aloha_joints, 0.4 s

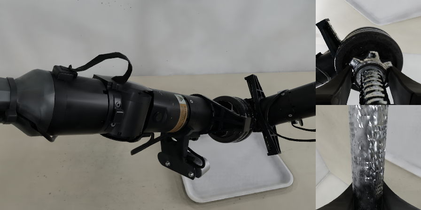R joints -5 96 -48 69 51 15, 340 -175 135, 31 68 -67, -84 -14 -53, 21. L joints -55 102 -66 77 0 80, 294 -123 201, 48 -69 -54, 62 70 -34, 46. Camera 7 -10 487, 75 0 -66, -2 -100 -2
[-0.968, 1.787, -1.152, 1.339, 0.005, 1.392, 0.46, -0.081, 1.681, -0.843, 1.206, 0.887, 0.265, 0.21]

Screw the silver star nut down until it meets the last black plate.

[-0.980, 1.785, -1.154, 1.671, 0.003, 1.717, 0.75, -0.080, 1.668, -0.860, 1.219, 0.906, 0.274, 0.00]
